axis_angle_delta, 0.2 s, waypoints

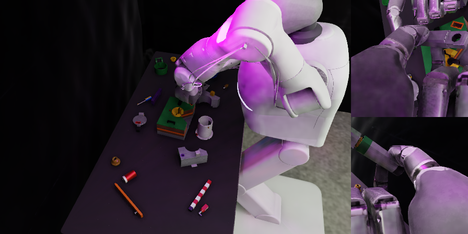R 422 -14 237, 34 81 48, -4 -50 86, 12, tips -45 -84 196, -44 -102 196, -28 -77 98, -6 -78 91, 12 -85 82. L 376 18 251, -6 -89 -45, -9 46 -88, 12, tips -42 87 192, -44 107 193, -26 79 99, -6 81 93, 13 87 83. Camera 227 890 994, 16 -67 -72, -97 -22 0

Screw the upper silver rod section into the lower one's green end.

right position: -0.1 0.1 0.2; rotation: -0.81 0.53 0.25 4.9; gripper: 0.0; thumb: 0.0 0.0 0.0
left position: 0.0 0.0 0.0; rotation: 0.82 -0.51 -0.25 16.4; gripper: 0.0; thumb: 0.0 0.0 0.0; index: 0.0 0.0 0.0
